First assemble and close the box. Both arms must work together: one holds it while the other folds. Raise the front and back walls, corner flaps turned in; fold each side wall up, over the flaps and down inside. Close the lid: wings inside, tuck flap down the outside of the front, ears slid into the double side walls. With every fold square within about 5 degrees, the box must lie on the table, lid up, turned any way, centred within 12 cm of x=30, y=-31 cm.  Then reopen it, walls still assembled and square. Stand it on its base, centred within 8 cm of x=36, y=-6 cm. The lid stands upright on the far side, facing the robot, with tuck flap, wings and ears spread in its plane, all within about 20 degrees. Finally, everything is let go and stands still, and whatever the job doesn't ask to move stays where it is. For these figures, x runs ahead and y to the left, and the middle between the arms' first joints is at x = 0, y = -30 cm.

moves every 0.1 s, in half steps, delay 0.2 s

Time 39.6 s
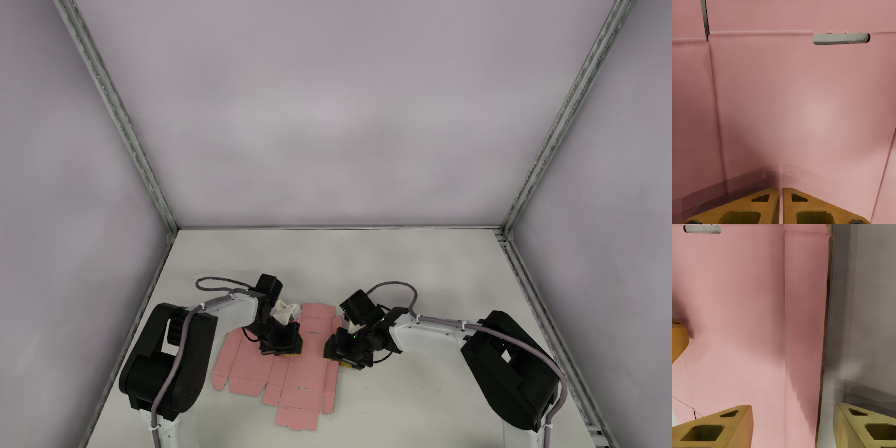C547 R495712337447585503584553490033 L474717343550587494586450492000

R485486510499504487500
R484484508498504482500
R480482510497504485500
R485484507500504488500
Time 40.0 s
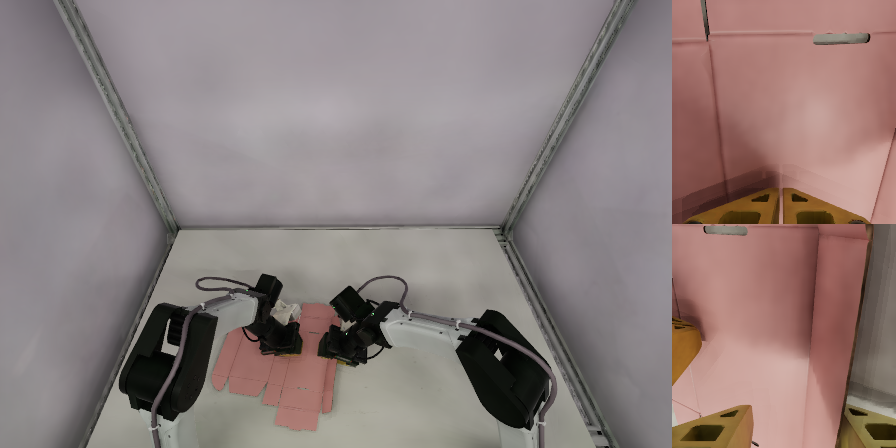C547 R493711338452588503587548491033 L474717343550587494586450492000

R492488505499506491500
R494490506498506494500
R491488508501506497500
R489486509
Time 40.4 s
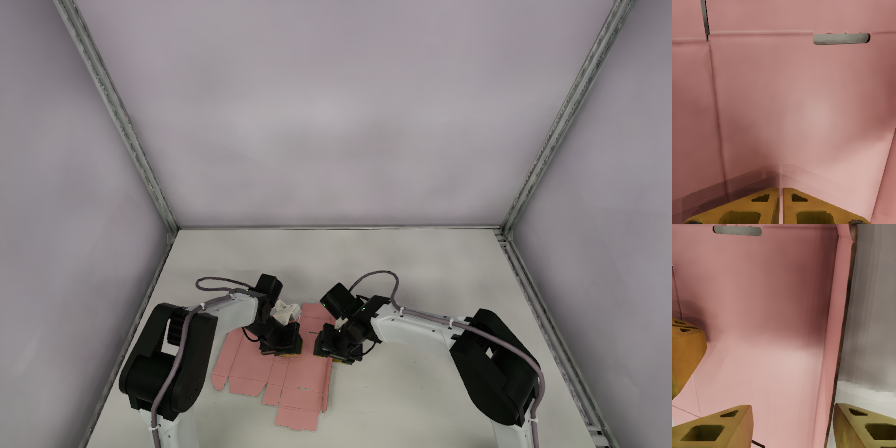C547 R492710338458591502590542491033 L474717343550587494586450492000

R488486510
R486484511501506502500
R486484511501506502500
R486484511502506503500
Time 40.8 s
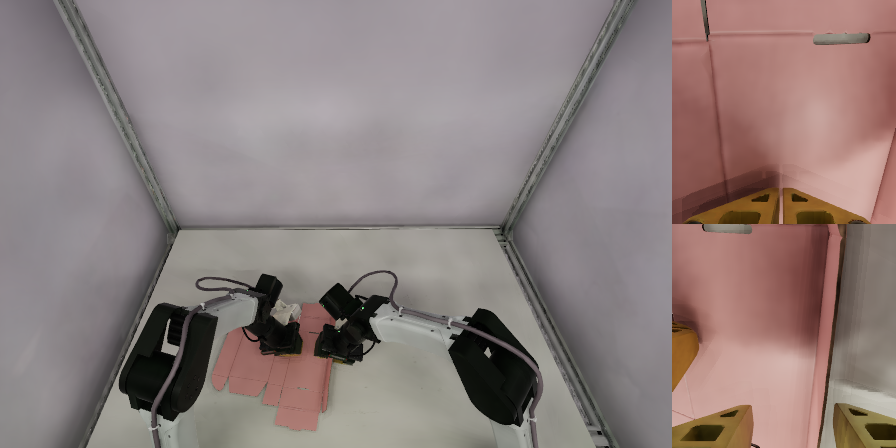C547 R492710338460591502591540491033 L474717343550587494586450492000

R485486510502506503500
R485486510502506503500
R485486510502506503500
R485486510502504503500
R486486511502506503500
R488486510
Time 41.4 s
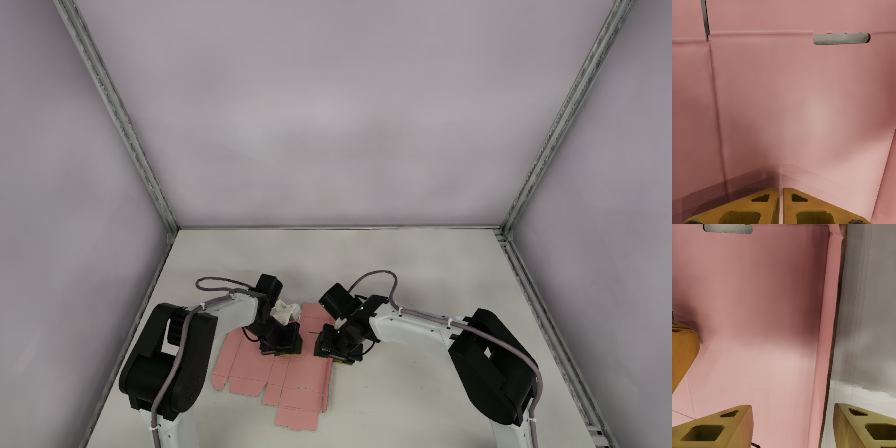C547 R492710338460592502591540491033 L474717343550587494586450492000

R489488509
R489488509
R489488509
R489488509
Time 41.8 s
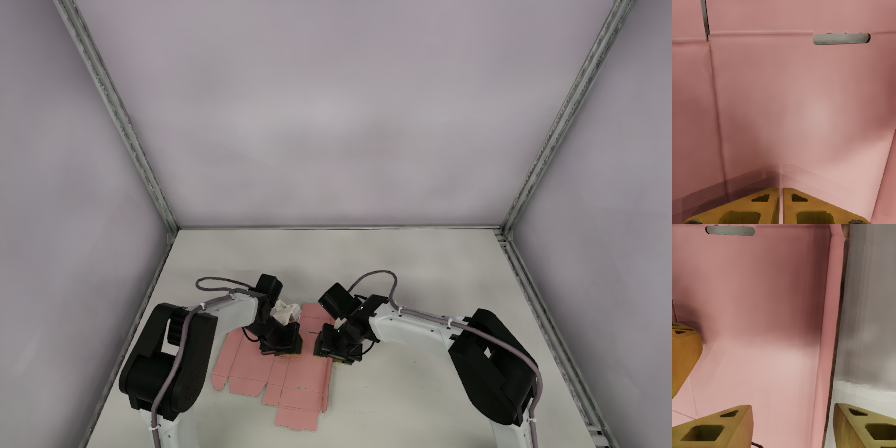C547 R492710338460592502591540490033 L474717343550587494586450492000

R489488509
R489490509
R492494505
R497498502
hold
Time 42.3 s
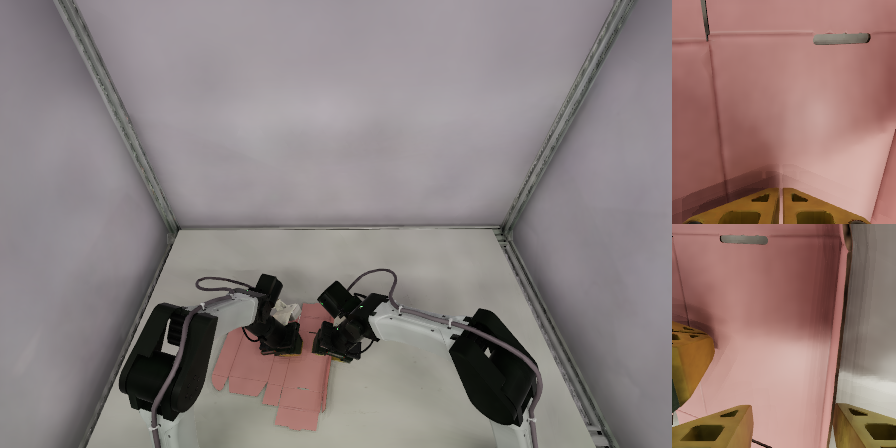C547 R491709339459591503590541489033 L474717343550587494586450492000

hold
R504488500 L493480500
R511476498 L485458503
R509460499 L461438506
R507444500 L441420507
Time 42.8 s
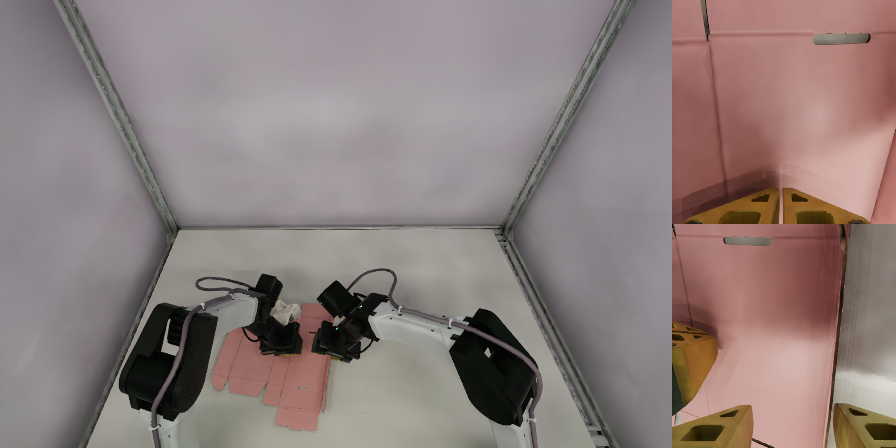C547 R491709339459591503590541489033 L474717343550587494586450492000

R505444504 L427404516
R505454504 L426394514508506497500
R507462500 L451406505509508496500
R491466504504500507484 L446418501519504493514
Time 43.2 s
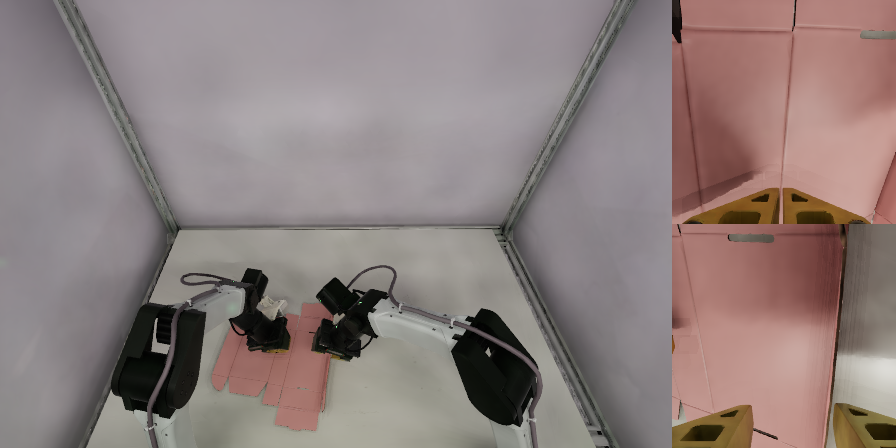C547 R491706339460592502591540488033 L465712345549587492587451497000

R474468507505500511484 L436428501526496488511
R469468508505500511491 L443434501527494487508
R459476507503502512482 L439436506531492482511
R454488506503502512482 L443438511536492479511
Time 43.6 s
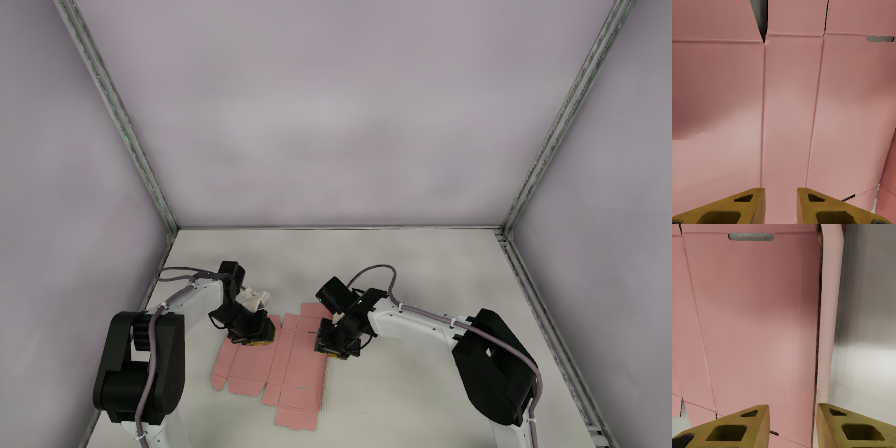C547 R490705339460592502591540488018 L454706346549587498587451497012

R458496505502502511500 L459440514535496480506
R452520507501500509500 L450436522542492480512
R447532510500500507500 L451434527545494481512
R448532512503500508500 L457436523543494482507
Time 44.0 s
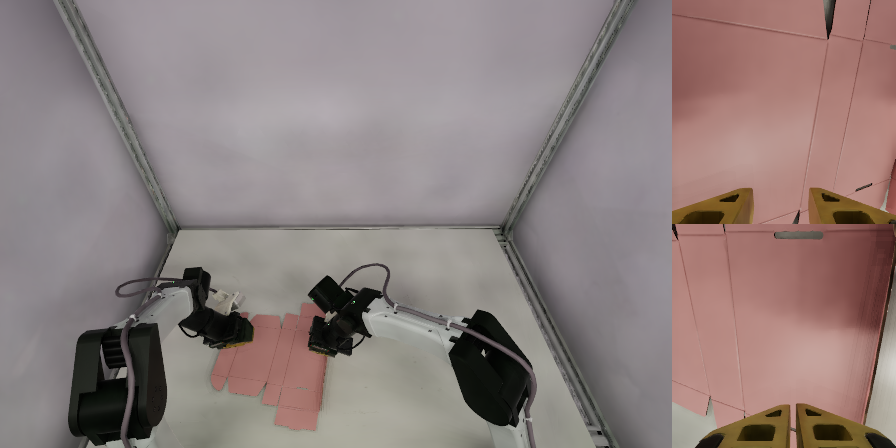C547 R485704339457590504589543488000 L443704346553584509585447501025

R462528508503500508500 L459448524537498488500
R477518508503502508500 L474460522530506491500
R483512511504502507500 L477468520526508493500
R489514509503502505500 L480474517522508493500
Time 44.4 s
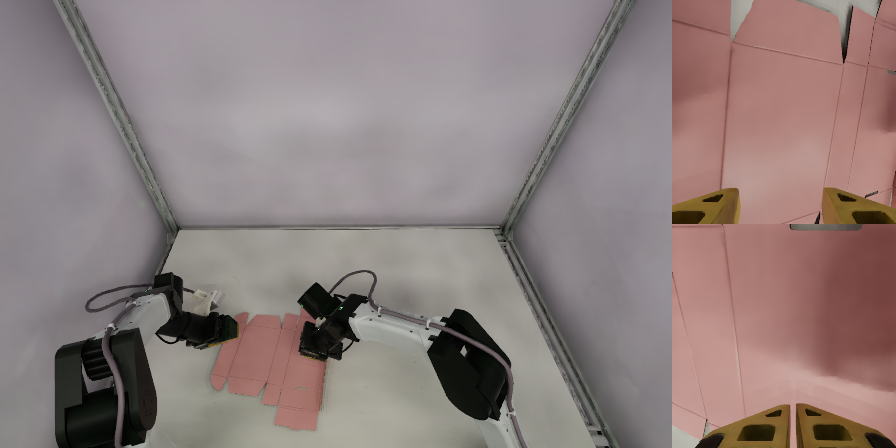C547 R479710339457590503589543488000 L434701347556580521582443501034

R493512507 L487474518517506494500
R496514505 L490474518517506494500
R498516504 L491470520517506494500
R498520504 L487470520517504494500
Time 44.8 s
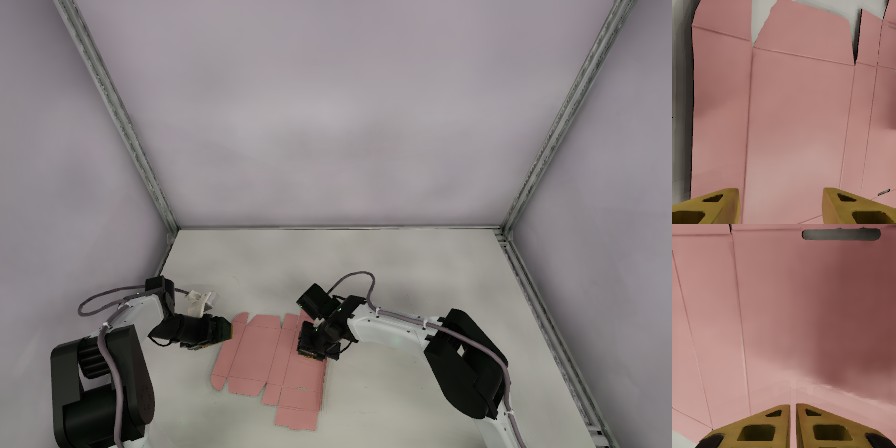C547 R478711340455589504589545487000 L431703347557579522582442498034

R498522501 L490468521516504495500
R502524499 L491468523516504495500
R502522499 L491468523516504495500
R503520498 L491468520516502495500
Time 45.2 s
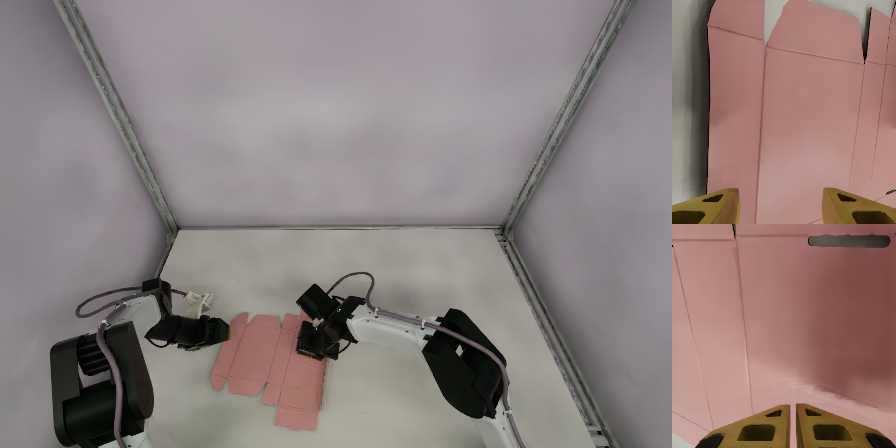C547 R477712341455589504588546488000 L429704347557579522582442497034

R505522497 L493466519515502493500
R507520496 L497464518515504493500
R507520496 L499464517515504493500
R507520496 L501464516515502493500
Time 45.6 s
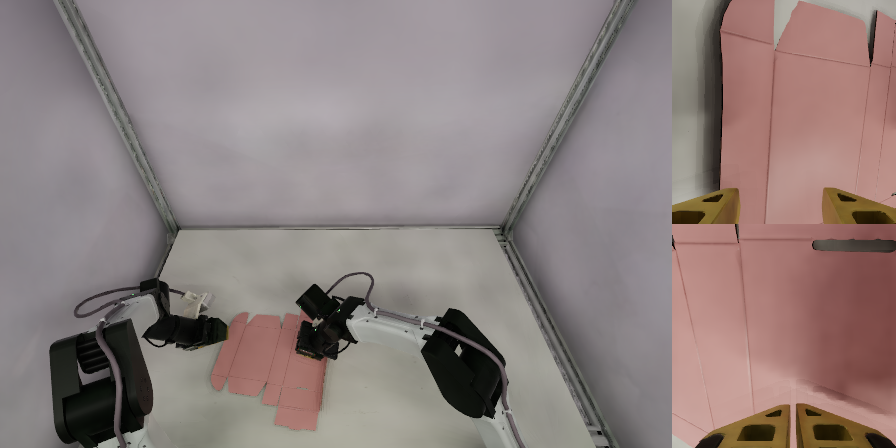C547 R477712341454589505588546488000 L428704348557579523582442497034

R507520496 L501462516513502494500
R507520496 L501462516513502494500
R507520496 L503462515513502494500
R507520496 L503462515513502494500
R507518496 L503462515513502494500
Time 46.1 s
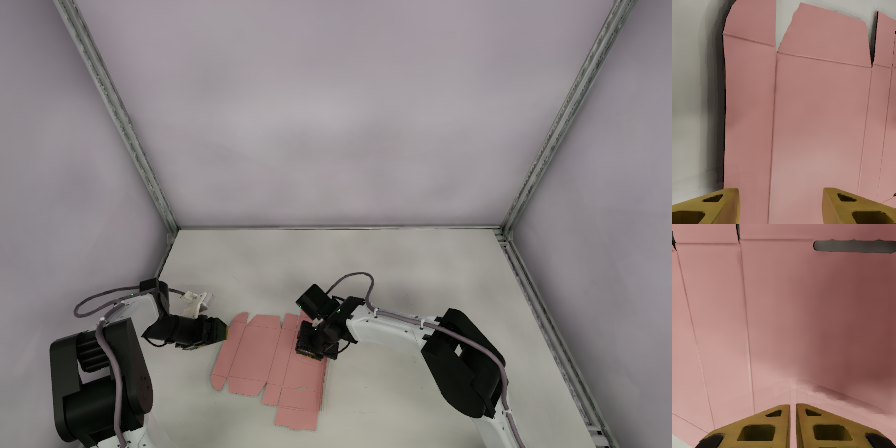C547 R477712341454589505588546488000 L427705348557579523582442496034

R503510498 L501462516513502494500
L503462515513502494500
L501466513511502495500
L503470508510502494500
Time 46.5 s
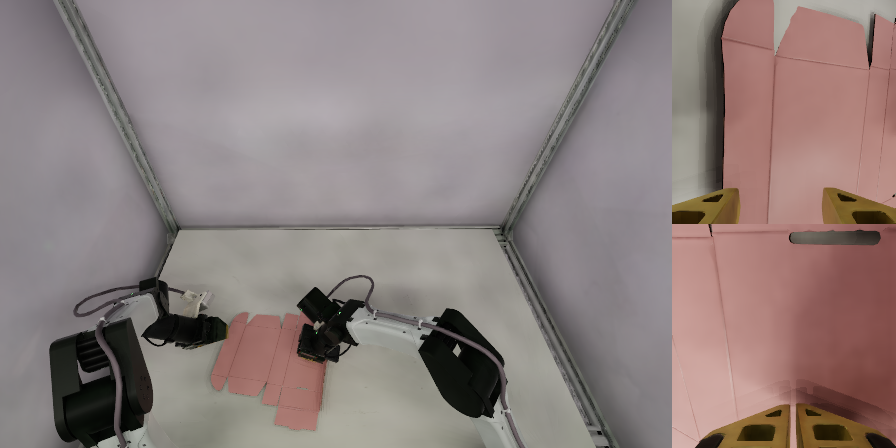C547 R478715340455589504588545487000 L427704349557579523581442495034

L503470508508502495500
L503472508508502495500
L503472508509502496500
L503472508508502495500
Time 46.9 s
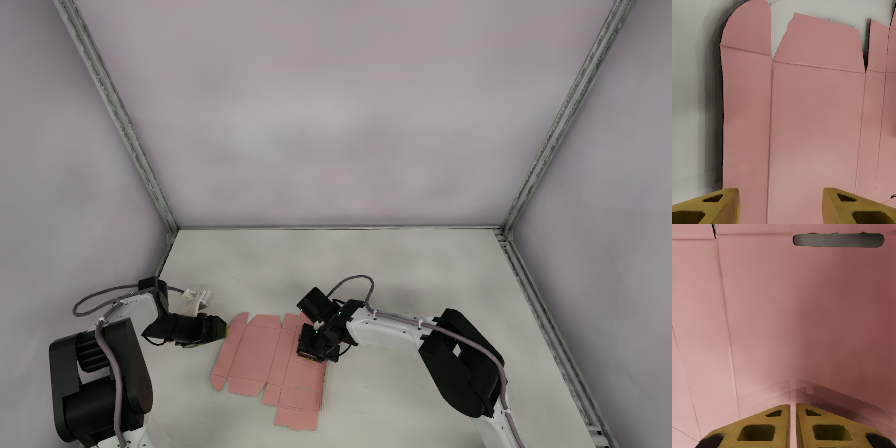C547 R478715341455589504588546488000 L427704349558578524581442495034

L502472506508502495500
L502472506508502495500
L502472506508500495500
L502472506507500496500
L504472507507500496500
L504472507507500496500
L504472507507500496500
L504472507507500496500
L504472507507500496500
L502474506507500496500
L502478503506500498500
L501482502
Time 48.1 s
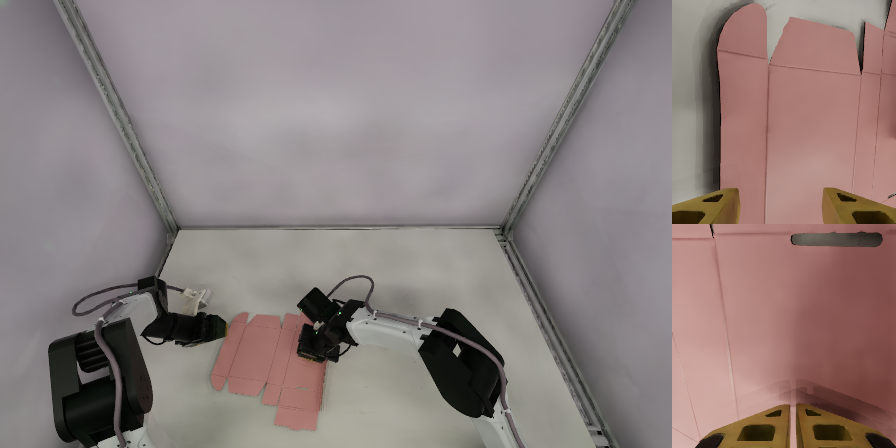C547 R478715341455589504588546488000 L427703349559577525580441494034

L500484500
L500486500
L498486501
L498486501
R500502500 L500486500
L498486501
R500504500 L498486501
R500504500 L498486501
R500506500 L498486501
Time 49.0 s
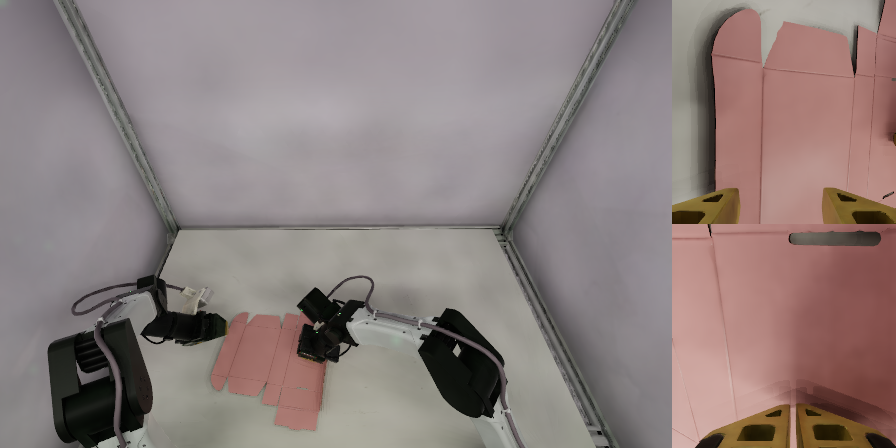C547 R478715340455589504588545488000 L428702350559577525580440494034

R498506501 L498486501
R498506501 L498488501
R498508501 L498492501
R500510500
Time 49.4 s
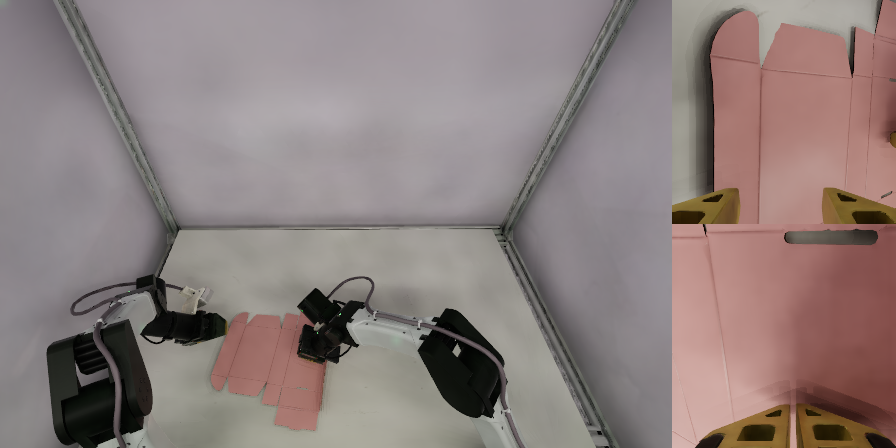C547 R478715340455589504588546488000 L428701350559576526580441493034

R500510500
R500512500
R500512500
R500514500
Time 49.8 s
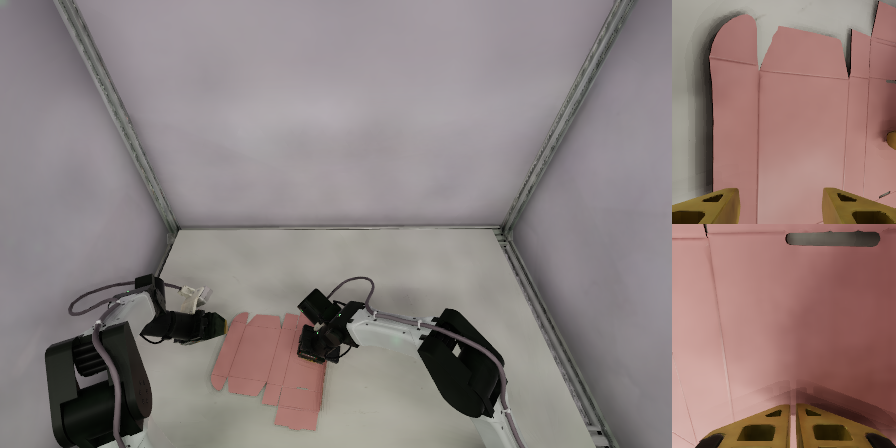C547 R478716340454589505588546488000 L428700350559576527580441493034

R500516500
R502518499
R502520499
R503518498
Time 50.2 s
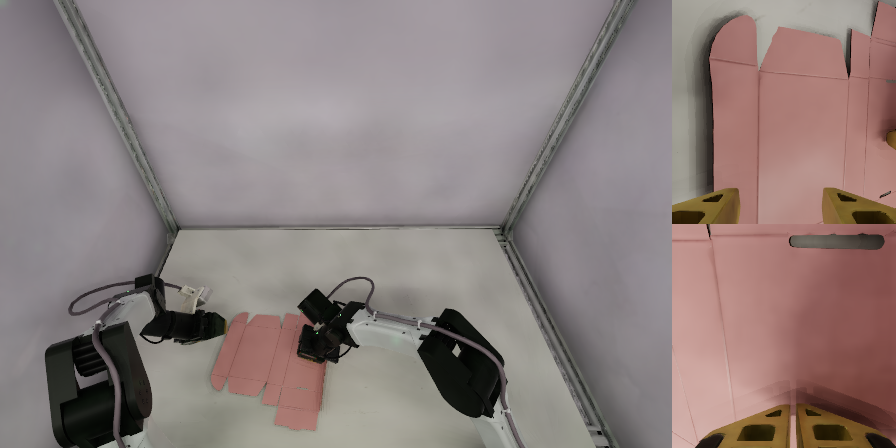C547 R477716341454588505588547488000 L427700350559576527580441492034

R503518498
R503518498
R505518497
R503518498
R503518498
R503518498
R505520497
R503518498
R505518497
R505518497
R505518497
R505518497
R505518497
R500500500500500500500
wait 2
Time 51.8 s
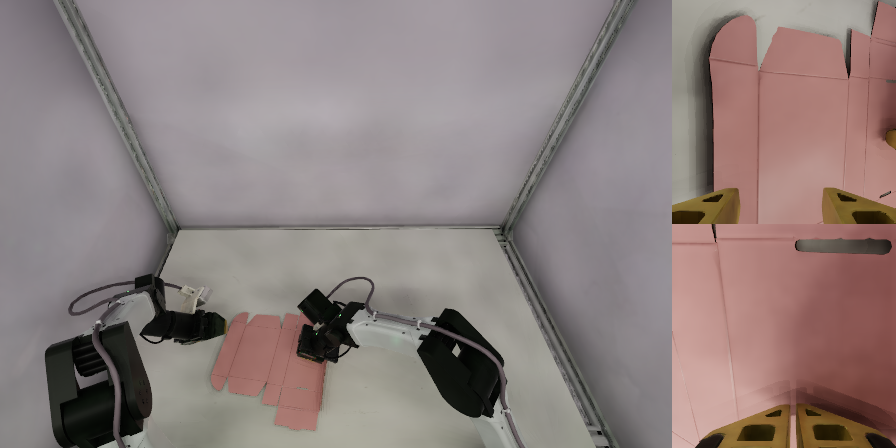C547 R477716341453588506587547488000 L427700350559576527580441492034

hold
L490518499500502500500
L482532497
L481534496
L491544497
L499550498
L503552498
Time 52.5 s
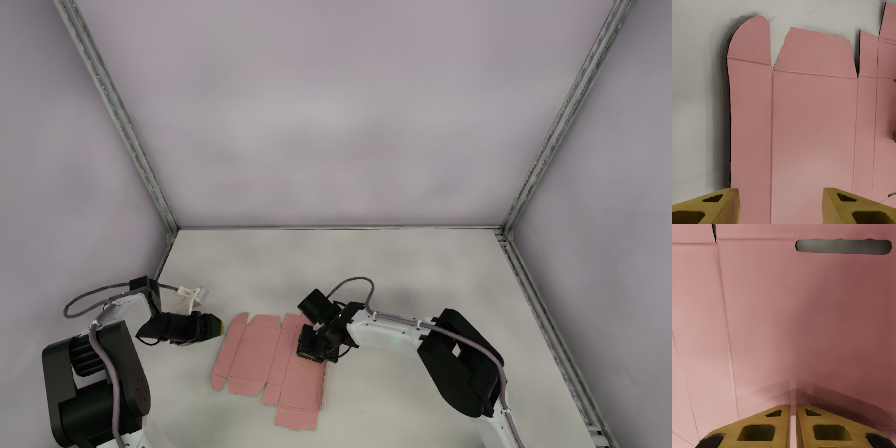C547 R477716341453588506587547488000 L425701350558576528581441492034

L504550495
L506548494
L504546495
L505546492
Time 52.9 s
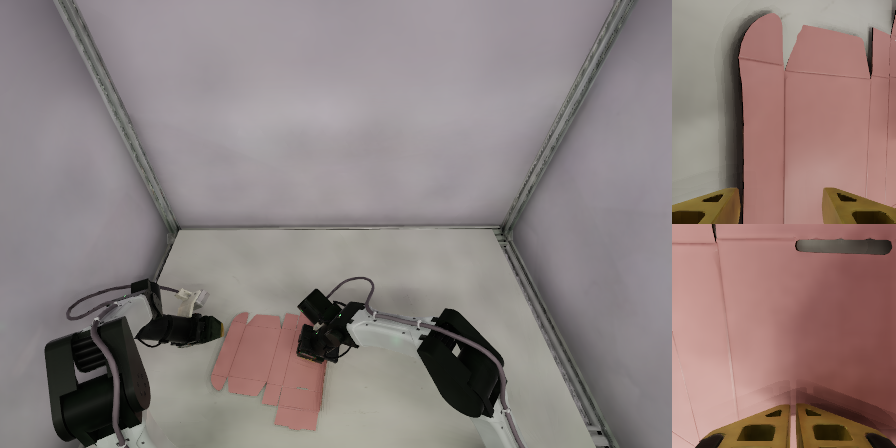C547 R477716341453588506587547488000 L424704350558576528581442491034

L506546491495502496500
L506544491495502496500
L506542491
L506538491
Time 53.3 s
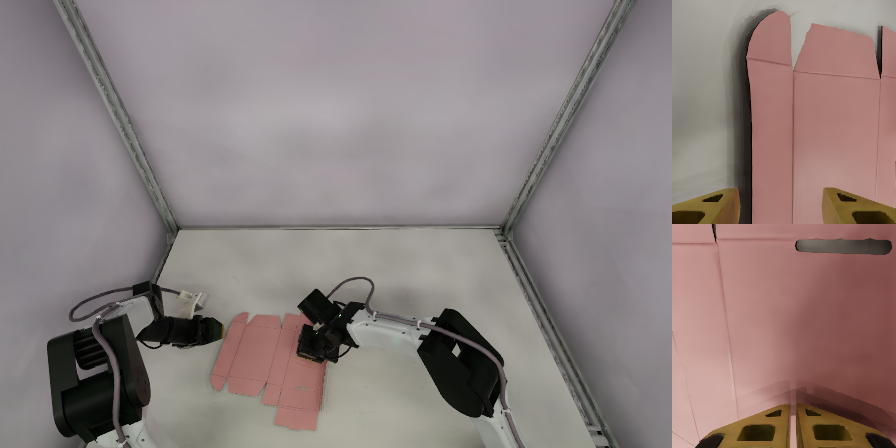C547 R477716341453588506587547488000 L424706350558576528581442491034

L506536491
L505532490
L507532488
L507532488495502496500
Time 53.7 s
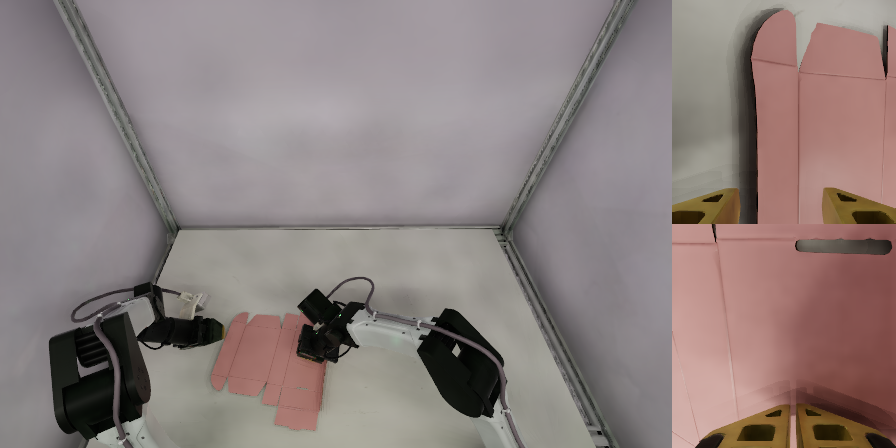C547 R477716341453588506587547488000 L424708351559576528581442490034

L507532488495502496500
L507530488493502497500
L505530490493500497500
L505530490493500497500
L505530490493500497500
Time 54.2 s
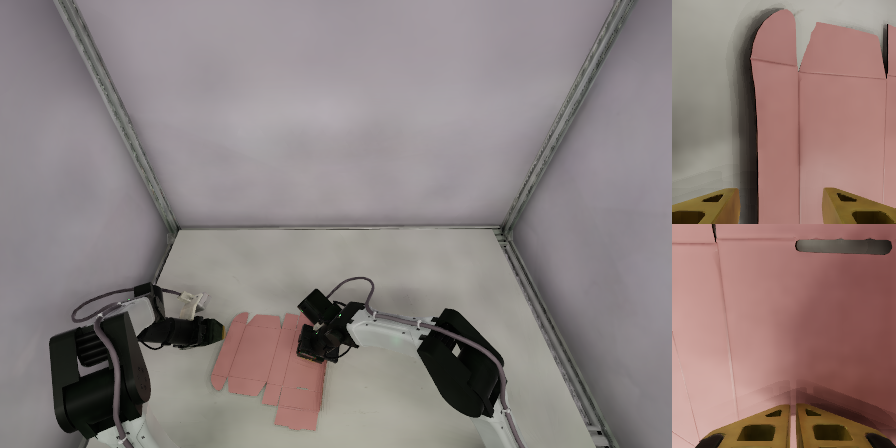C547 R477716341453588506587547488000 L424708351559576528580442490034

L505530490493500497500
L505530490493500497500
L505530490493500497500
L505526490
L505516492
L502506499
hold
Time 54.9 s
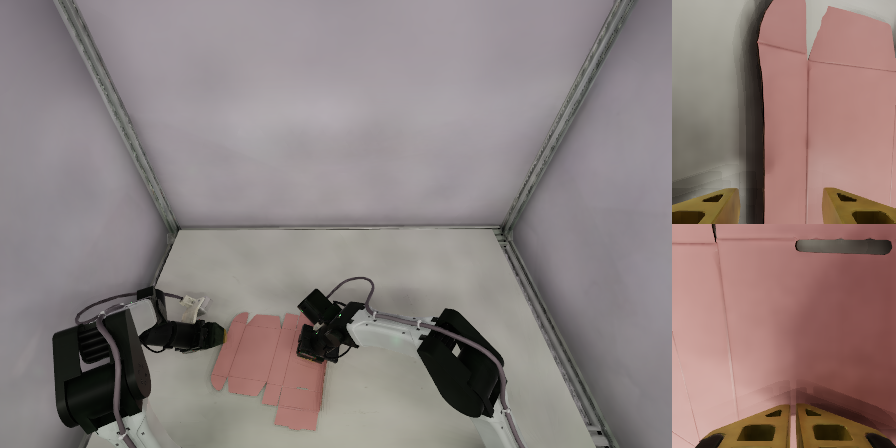C547 R477716341453588506587547488000 L425711349560576526580440491034

hold
hold
hold
hold
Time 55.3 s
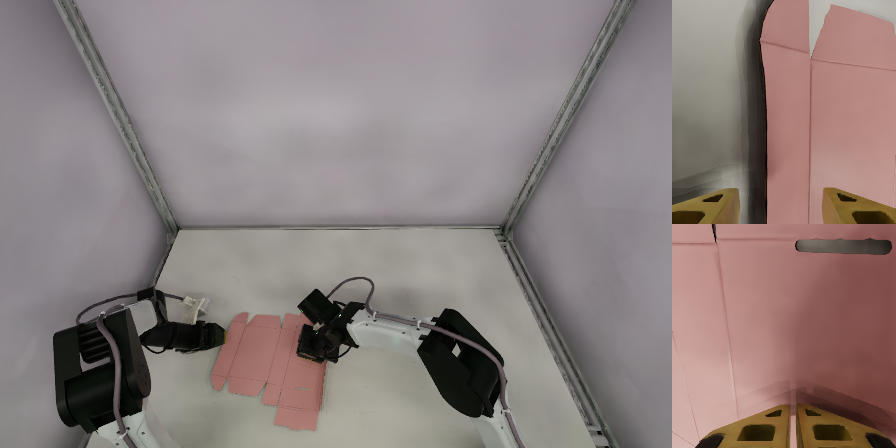C547 R477716341453588506587547488000 L425712349560576526580440491034

L502504499
L502504499
L502506499
L502506499
L502508499
L502508499
L502508499
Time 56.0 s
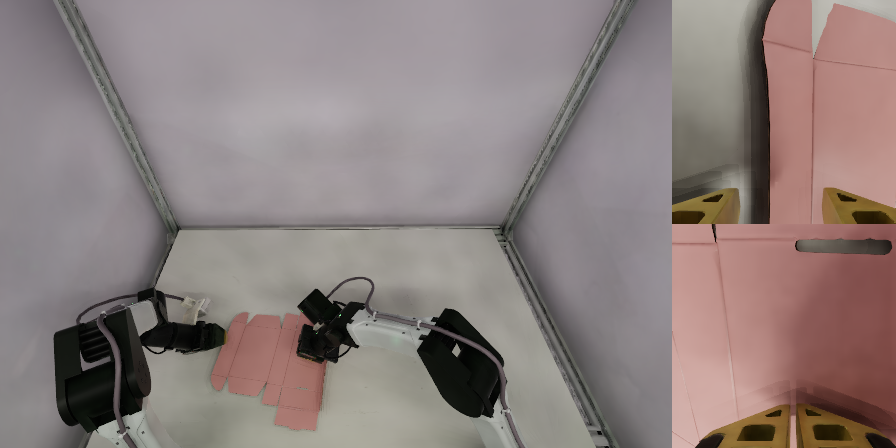C547 R477716341453588506587547488000 L425712349560576526580440491034

L502506499
L500506500
L500506500
L502506499
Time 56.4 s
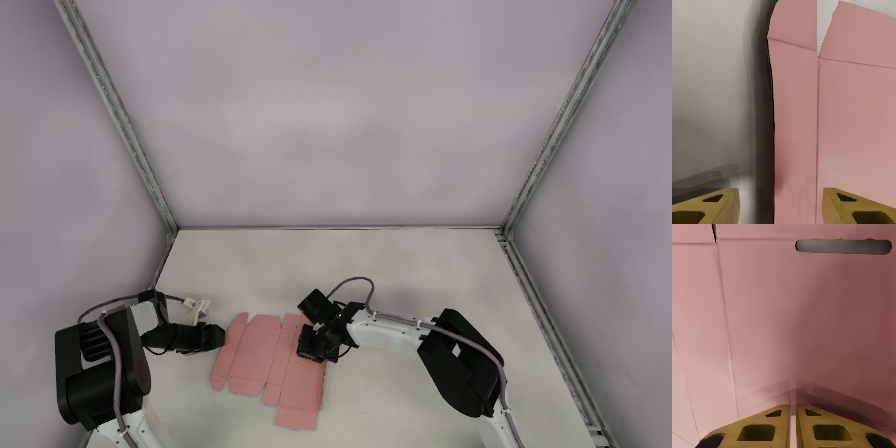C547 R477716341453588506587547488000 L425713349560576526580440491034

L502506499
L502506499
L502506499
L502508499
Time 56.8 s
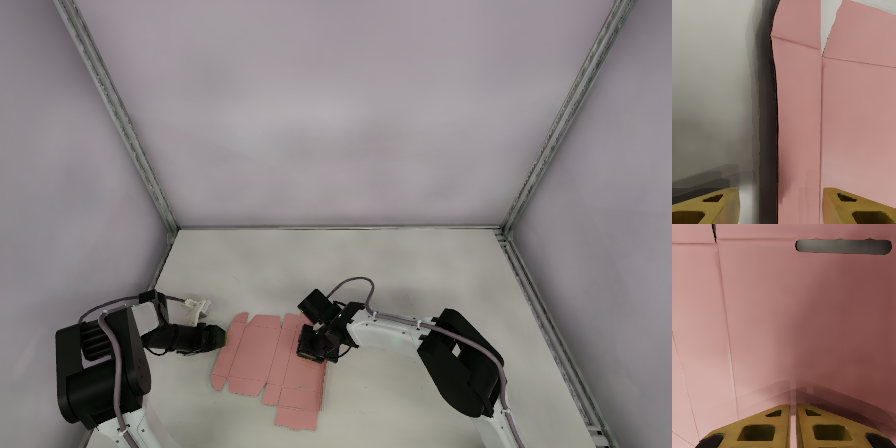C547 R477716341453588506587547488000 L425714349560576526580440491034

L502506499
L501506497
L501506497
L501506497
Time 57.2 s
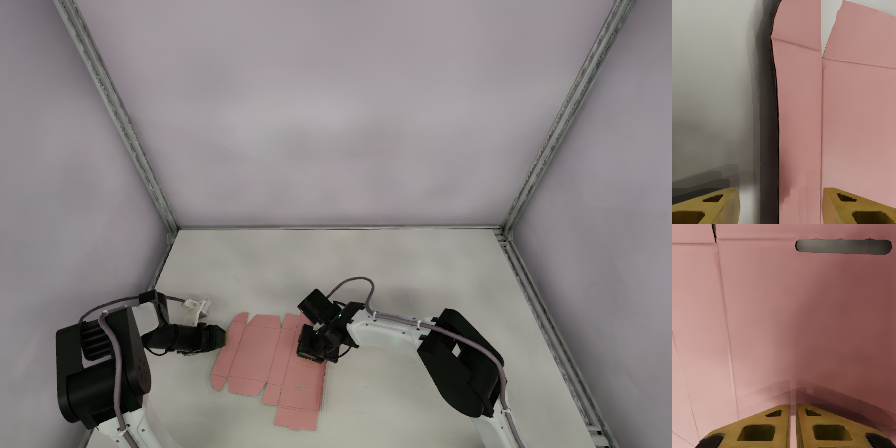C547 R477716341453588506587547488000 L425714349560576526580440491034

L501506497
L501506497
L501506497
L500500500
L500500500500500500500
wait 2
L499498498
L499496498
L505496497
L512498497
L518498495
L520498494
L522498493
L525498491496500505500
L522494490494500506500
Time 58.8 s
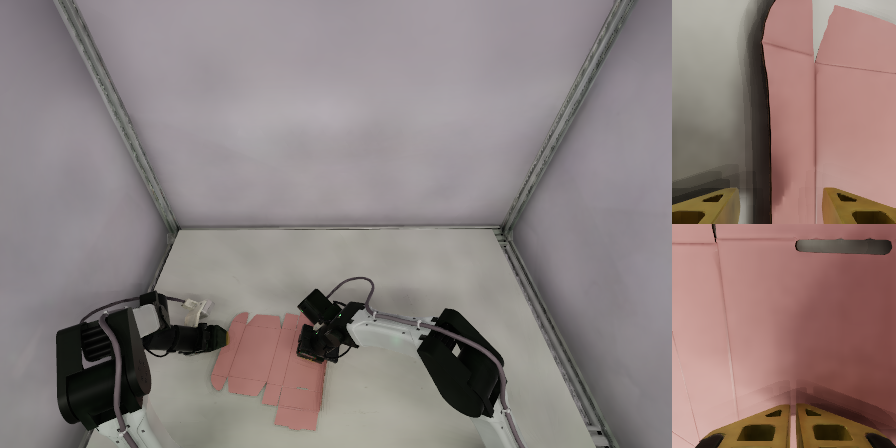C547 R477716341453588506587547488000 L426714350561574528578439490034

L515490490494500506500
L509488492494498506494
L506484491495498508494
L509484492495498508486
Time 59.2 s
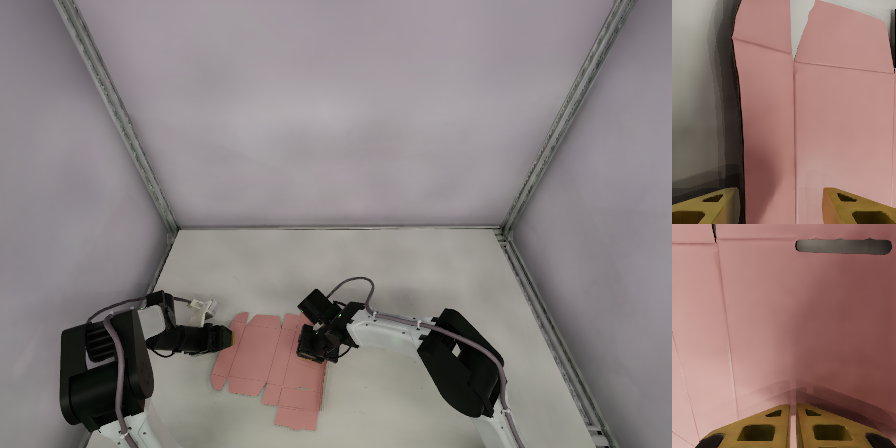C547 R477716341453588506587547488000 L429714349562574527578438490033

L508480495497500507490
L506484498500500507486
L501488502502498506490
L501494502503498505495
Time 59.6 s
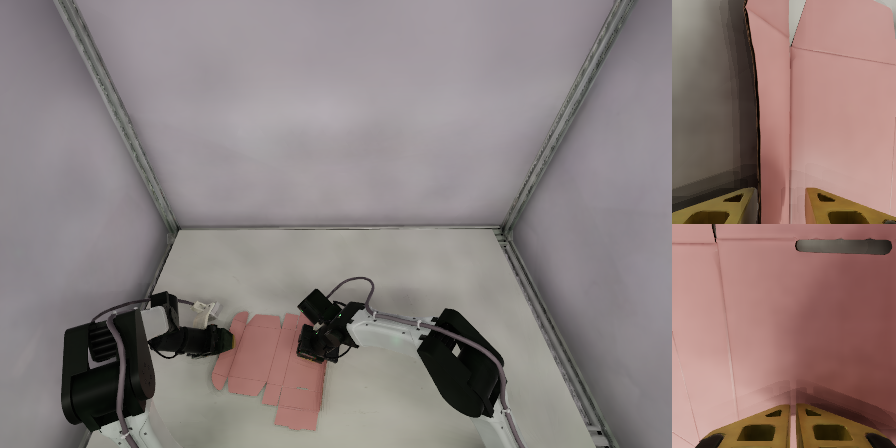C547 R477716341453588506587547488000 L431715348562575525578438492017

L499496506504498507500
L498492508504498507500
L498490508504500507500
L498490508504500507500
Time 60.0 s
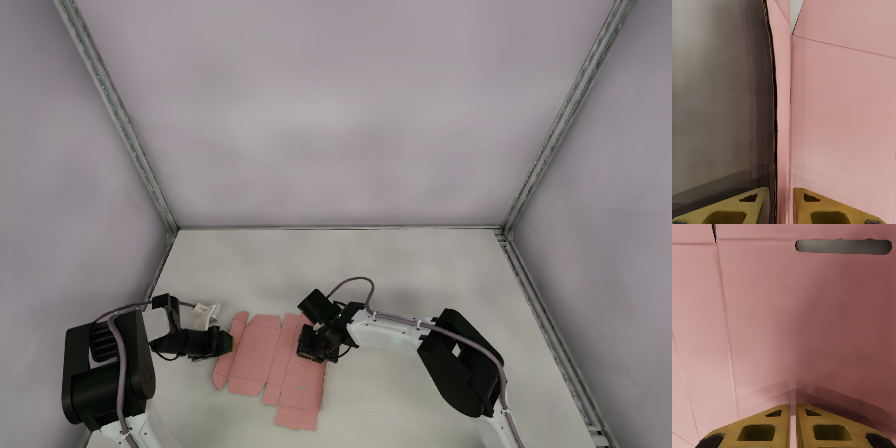C547 R477716341453588506587547488000 L432716347562575524578438493009

L497490507504500507500
L497490507504500507500
L497490507504500507500
L497490507504500507500
L497490507504500507500
L497490507504500507500
L497490507503500505500
L496490505
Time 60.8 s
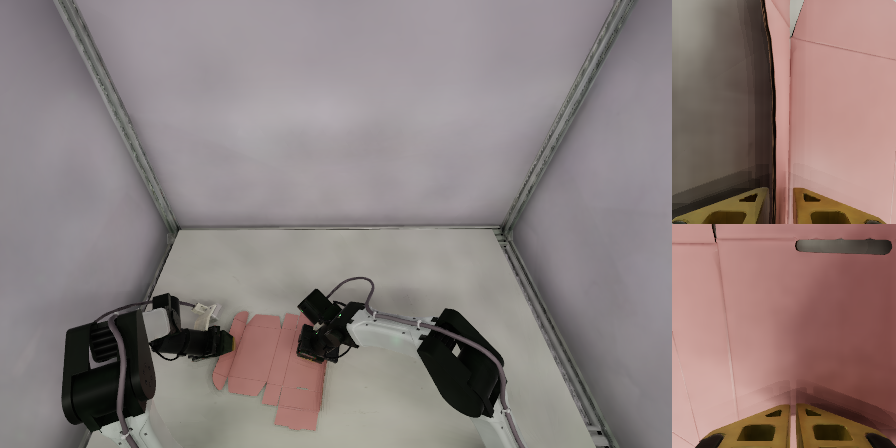C547 R477716341453588506587547488000 L432716347561575525578438492009

L498492504
L499492503
L499490503
L499490503
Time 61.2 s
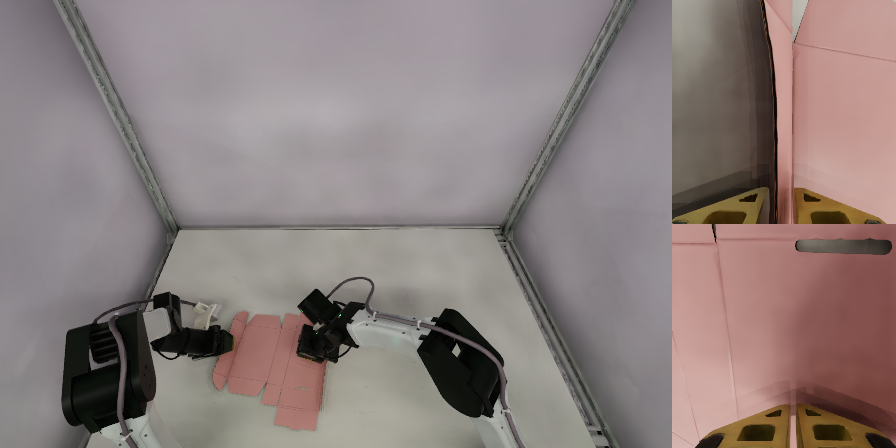C547 R477716341453588506587547488000 L431716348560576525580440492009

L499490503
L499490503
L499490503
L499492503
L499494503
L501496502
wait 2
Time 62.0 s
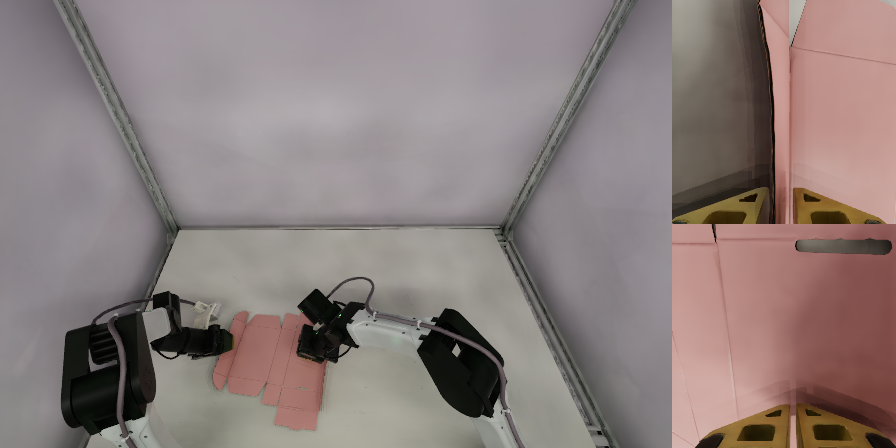C547 R477716341453588506587547488000 L431715348559576526580440491009

hold
hold
L501496502500500500491
L500496500500500500491
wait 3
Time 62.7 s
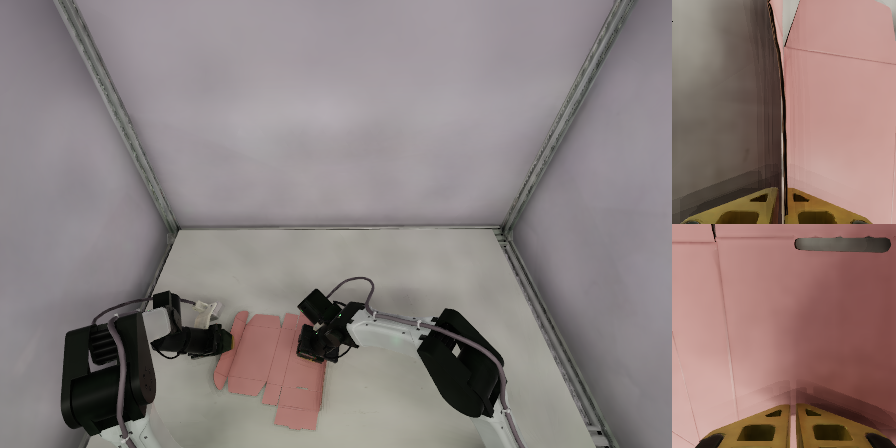C547 R477716341453588506587547488000 L432715348560576526580440490001

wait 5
L502490499499498506500
L504480500500498512500
L506462498501498516500
L509452499501498516500
L515442497500498519500
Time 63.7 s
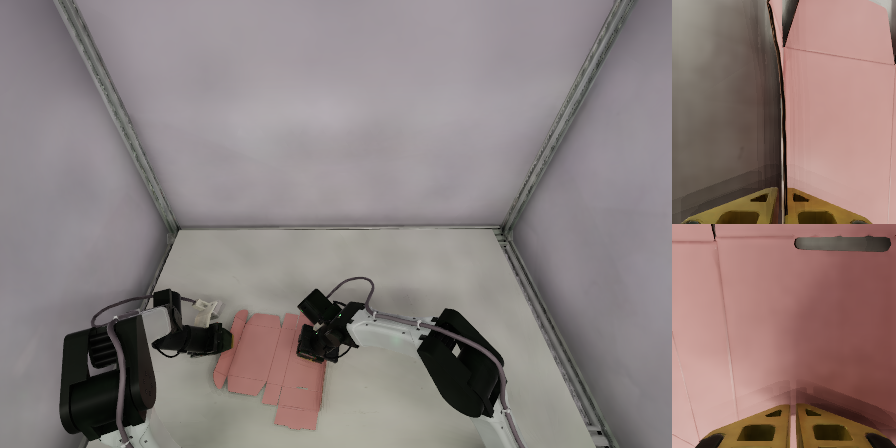C547 R477716341453588506587547488000 L432713348557578527582444490001

L519436497501498521500
L529426498501498523500
L534424497502498525500
L522448500500498519500
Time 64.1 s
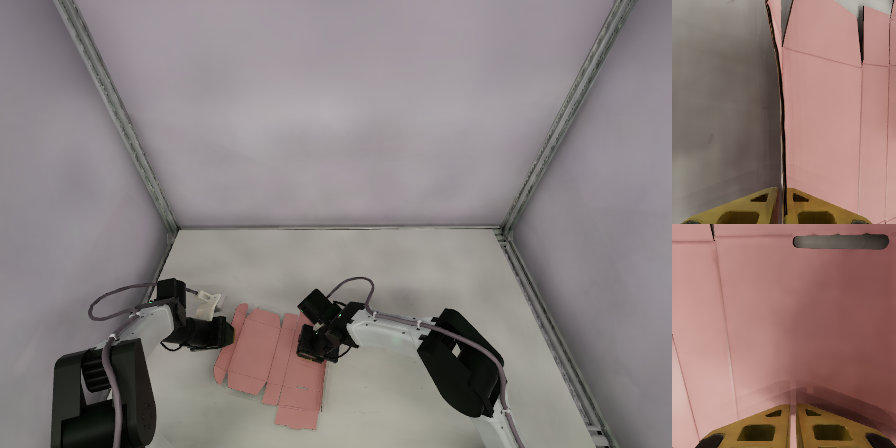C547 R477716341453588506587547488000 L435703348548583528587453489001

L525452498500498522500
L531452497499498524500
L523460499501498523500
L533456496501496523500
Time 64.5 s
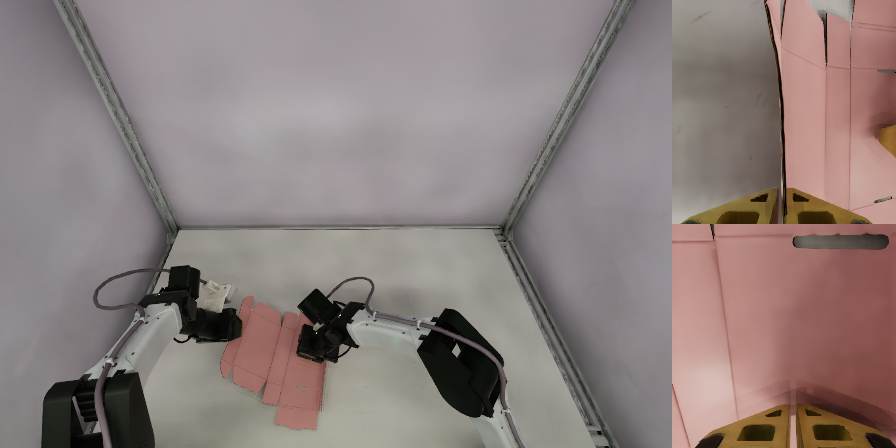C547 R477716341453588506587548488000 L441693347540587529592462488001

L537460495500496526500
L529466498501496523500
L537466495501494523500
L541468493501492528500
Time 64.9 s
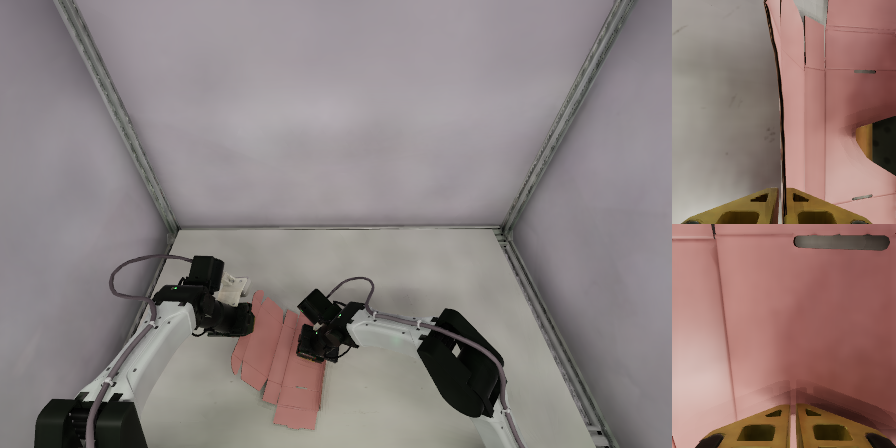C547 R477716341453588506587548488000 L449686346532590530595471486001

L533474496501492523500
L537476495502492522500
L533482496502492525500
L526486500502492522500
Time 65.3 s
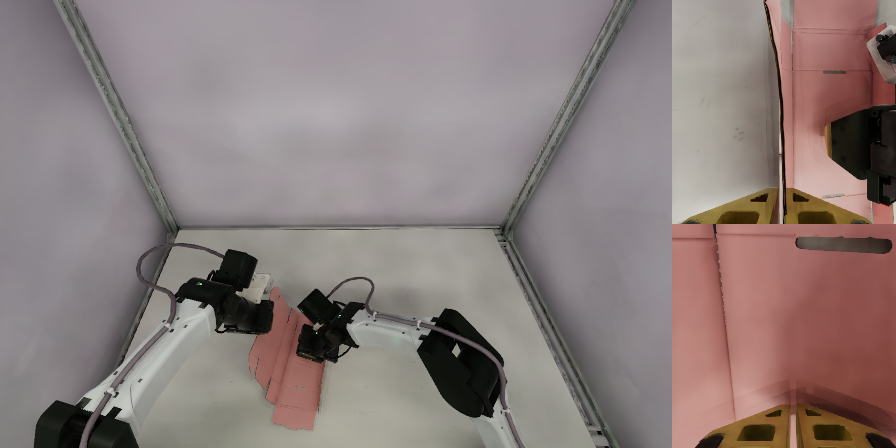C547 R477715341453588506587548488000 L458681345525592530597479484001

L529488501501494521500
R503502505 L524494504500494519500
R503502505 L525494505501496516500
R505502504 L522496505502496518500
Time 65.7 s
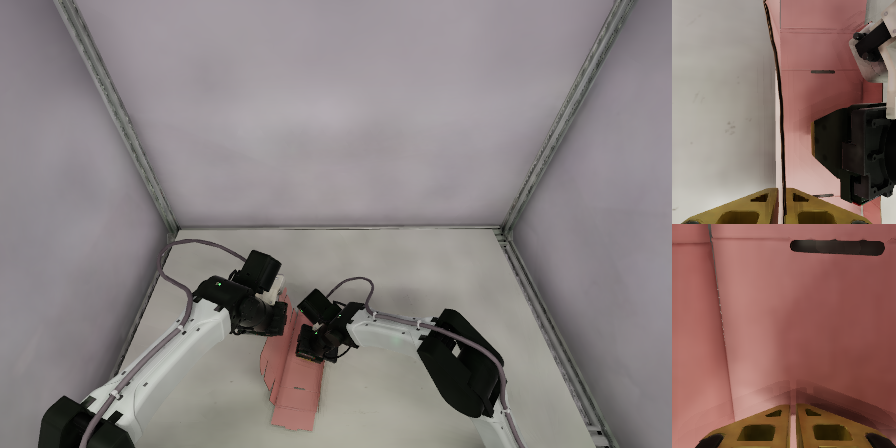C547 R476715341452587505587549489000 L464679343515594532598489486001

R505502504 L518496505502496518500
R505502504 L519496507502496518500
R505502504 L516496506503496515500
R505502504 L516496506503496515500
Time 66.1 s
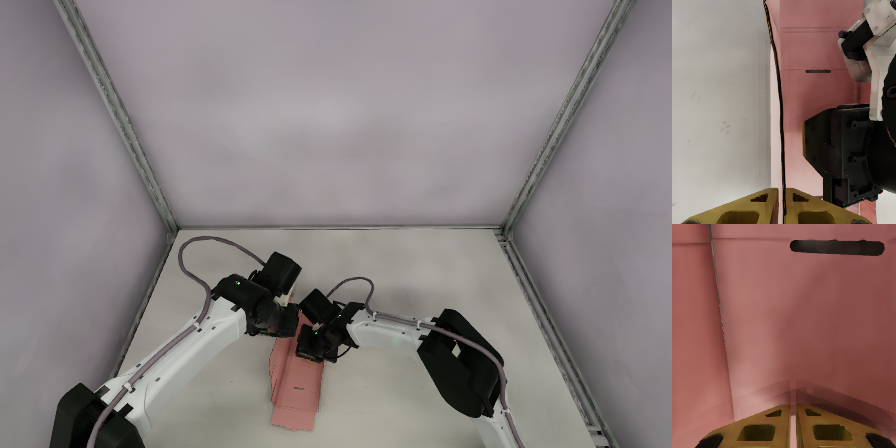C547 R476715341451587505587549489000 L468679343509594532599496486001

R505502504 L516496506504496517500
R505502504 L517496508504496517500
R505502504 L512496507503498512500
R505502504 L505496508503498508500
